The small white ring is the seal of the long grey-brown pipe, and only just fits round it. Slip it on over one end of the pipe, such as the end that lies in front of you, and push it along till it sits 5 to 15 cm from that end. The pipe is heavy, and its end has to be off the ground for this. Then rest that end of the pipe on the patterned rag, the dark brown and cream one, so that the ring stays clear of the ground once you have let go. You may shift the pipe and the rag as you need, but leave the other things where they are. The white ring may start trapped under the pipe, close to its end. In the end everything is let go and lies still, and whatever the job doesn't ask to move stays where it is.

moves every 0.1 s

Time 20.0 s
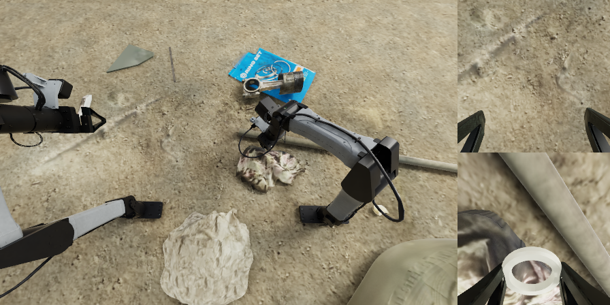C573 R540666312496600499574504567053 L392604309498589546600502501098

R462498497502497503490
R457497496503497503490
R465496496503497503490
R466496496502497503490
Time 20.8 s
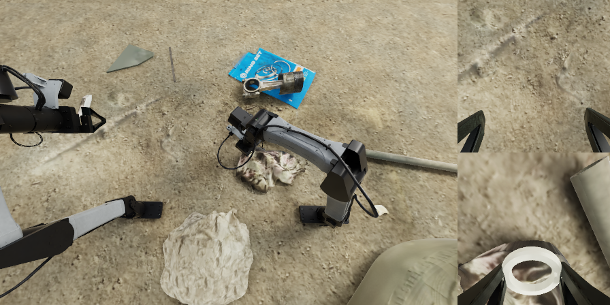C573 R517667305493600501565504576053 L392604309498589546600502501098

R464497494502497502490
R458497494502496502490
R469498494502497502490
R468500493502497502490
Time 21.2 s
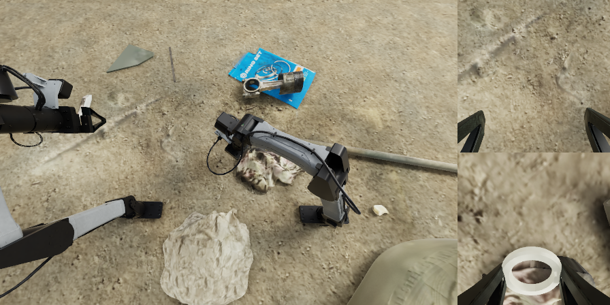C573 R505667302491600501560504580053 L392604309498589546600502501098

R465500493502497501490
R464501495502497501490
R466508493502497501490
R469512494502498501490
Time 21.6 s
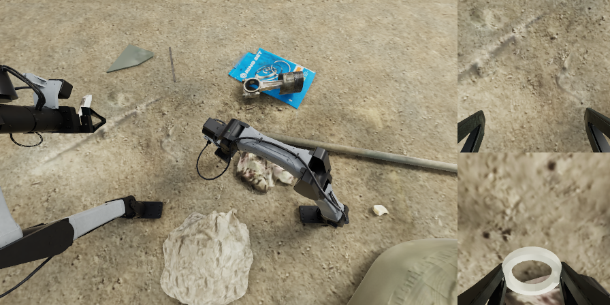C573 R494670299490599502556504583053 L392604309498589546600502501098

R480510498
R487512500
R490512501
R489513503502502501490
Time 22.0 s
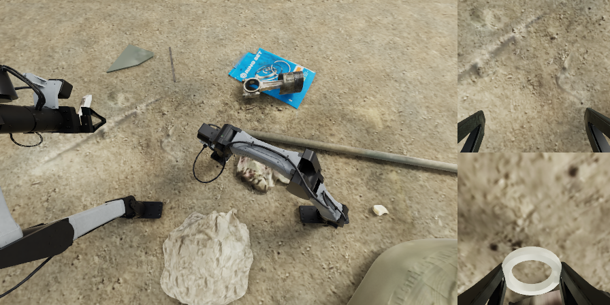C573 R491674297491600501556504583052 L392604309498589546600502501098

R490510502
R492510502
R492508503
R492509503
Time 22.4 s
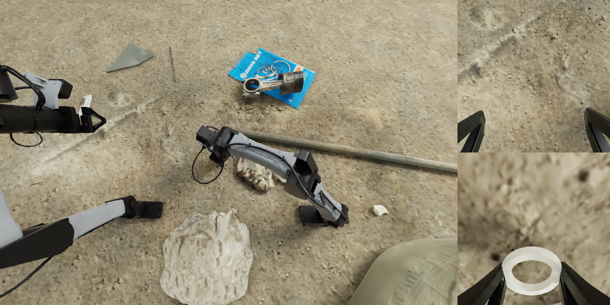C573 R489677297490600501556504583052 L392604309498589546600502501098

R493510502
R493510502
R493509502
R494508502
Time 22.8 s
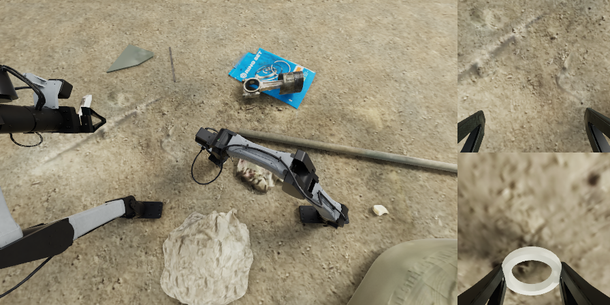C573 R488680297490599501556505583052 L392604309498589546600502501098

R496507502
R496505502
R497503503
R497503503
R497502503
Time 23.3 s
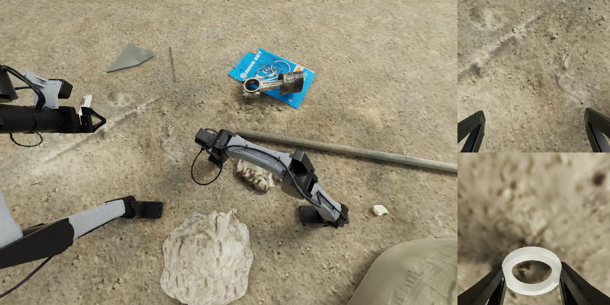C573 R488681297490600501556504583052 L392604309498589546600502501098

R497502503
R497502502
R497500502
R497498502
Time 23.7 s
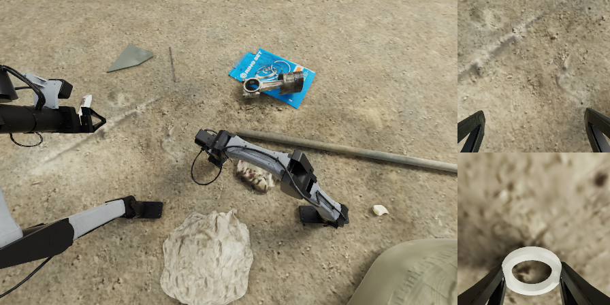C573 R487682297491600502557503582052 L392604309498589546600502501098

R498498502
R498498501
hold
hold
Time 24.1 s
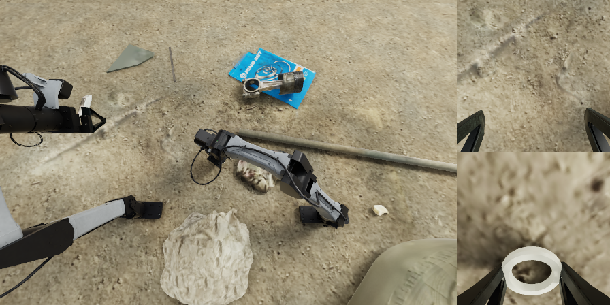C573 R487681297490599503557503582052 L392604309498589546600502501098

hold
hold
R501500500500499500522
R501500500500499500522
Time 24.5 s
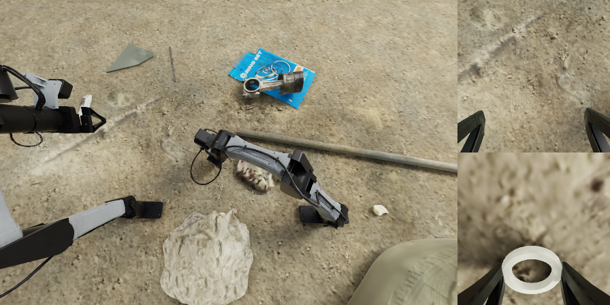C573 R487681297490599503557503582064 L392604309498589546600502501098

R501500500500499500519
hold
hold
hold
R505486501501499501500 L511507499499506502500
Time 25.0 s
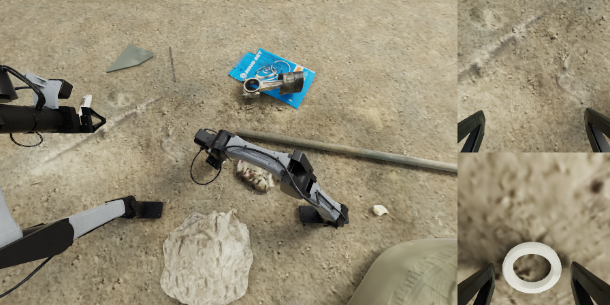C573 R486681297490599503557503582074 L392605309498589546600502500098

R509472502502498502500 L522515498498512503500
R509466503502498503500 L523515497498513504500
R509450504503497505500 L525513495499516505500
R512440506504497507500 L527514495500517506500
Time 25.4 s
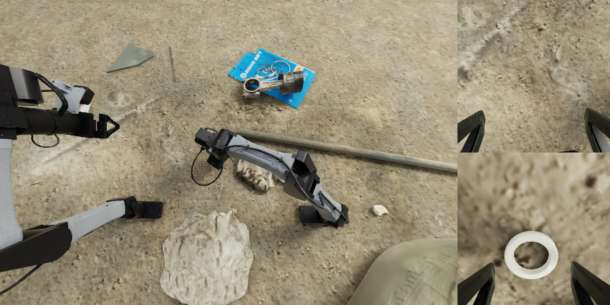C573 R488678297490599503555503584074 L398610308502591542599503489098

R512446507504497506500 L523512496500515505500
R518452508503497506500 L525514496500517506500
R525460507502496504500 L528516496500519506500
R522470505501497503500 L523512496500515505500
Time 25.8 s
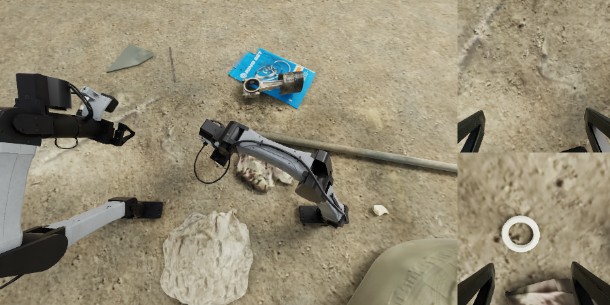C573 R492666299486599506552502585074 L408617306506592539595507470098

R525475506502496504500 L523513496499516505495
R531481506501495505500 L527516497500518506495
R527483505501496504500 L522513497500515505500
R530483507501495504500 L523515496499516505500
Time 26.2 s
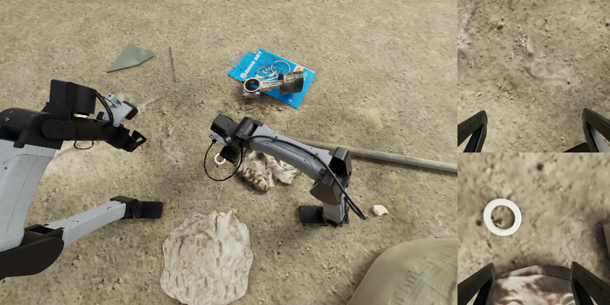C573 R501664302484599507550502587074 L417623304508593535587510453094

R532486506501494505500 L527517497499518506500
R526487502500495504500 L523515497499515505500
R528486504500495504500 L523518498498516505500
R530487505501494505500 L527520498498517506500
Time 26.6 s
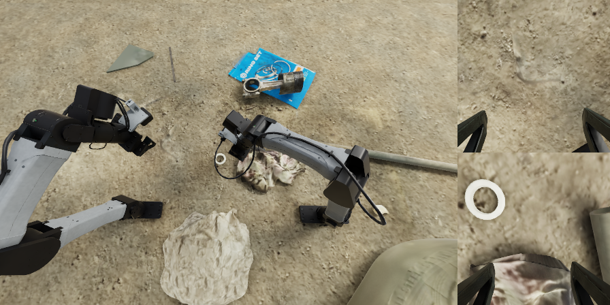C573 R511664304483598507546502589074 L425628303510594532578513438094

R526488503500495505500 L523518498498515505500
R529487504501494505500 L524520497497516506500
R531489504501493505500 L527520498498518506500
R525489501500494505500 L523517498498515505500
